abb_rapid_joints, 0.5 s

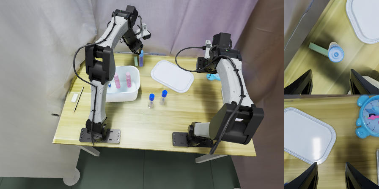R joints -6 74 67 -54 -2 -3, 312 -260 196, 48 -2 -88, -5 -100 0, 41. L joints -15 126 122 -72 11 39, 458 74 151, 18 -26 -95, -82 -57 0, 53. Camera -187 26 833, 47 1 -88, 4 -100 2
T_ROB_R: MoveAbsJ [-6.5,73.9,66.6,-54.2,-1.9,-3.1], vmax, fine, tool0;
T_ROB_R: g_MoveTo 40.5;
T_ROB_L: MoveAbsJ [-15.1,125.8,121.8,-71.7,11.5,39.3], vmax, fine, tool0;
T_ROB_L: g_MoveTo 53.1;

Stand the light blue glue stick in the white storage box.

T_ROB_R: g_MoveTo 41.3;
T_ROB_L: MoveAbsJ [-16.5,126.6,122.0,-71.3,13.1,39.8], vmax, fine, tool0;
T_ROB_L: g_MoveTo 54.2;
